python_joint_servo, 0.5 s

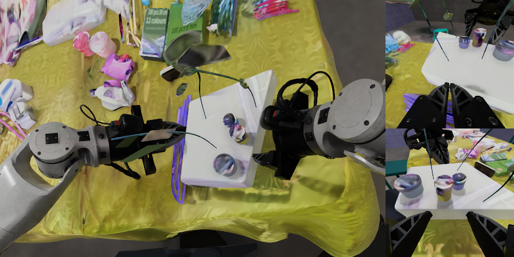R joints -11 -10 -22 -118 52 8 23, 330 -128 97, 24 71 -66, 95 -33 0, 63. L joints 68 -37 -46 -109 -30 25 -38, 375 29 96, 21 -79 -58, -97 -25 -1, 1. Camera 116 -227 704, 38 34 -86, -3 -93 -37
right.servo_j([-0.195, -0.181, -0.392, -2.065, 0.904, 0.147, 0.400])
right.gripper.move(0.063)
left.servo_j([1.187, -0.651, -0.798, -1.905, -0.516, 0.439, -0.655])
left.gripper.move(0.001)

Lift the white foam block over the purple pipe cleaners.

right.servo_j([-0.198, -0.143, -0.398, -2.023, 0.880, 0.080, 0.458])
right.gripper.move(0.064)
left.servo_j([1.174, -0.733, -0.759, -1.902, -0.493, 0.465, -0.628])
left.gripper.move(0.002)
